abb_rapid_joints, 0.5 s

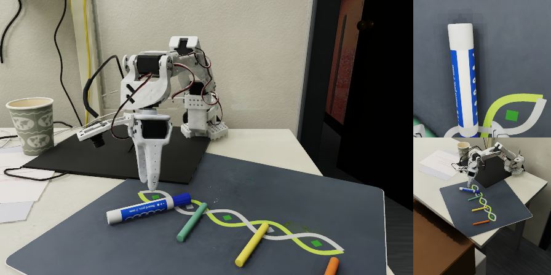R joints 4 43 -45 78 42, 304 -16 54, 26 0 -97, -79 -58 -21, 34. Camera 679 135 265, -92 -17 -36, -18 98 1
MoveAbsJ [3.7,42.9,-44.9,77.6,42.3], vmax, fine, tool0;
g_MoveTo 34.3;

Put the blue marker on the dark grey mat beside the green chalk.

MoveAbsJ [3.8,35.9,-49.2,85.7,42.3], vmax, fine, tool0;
g_MoveTo 38.2;
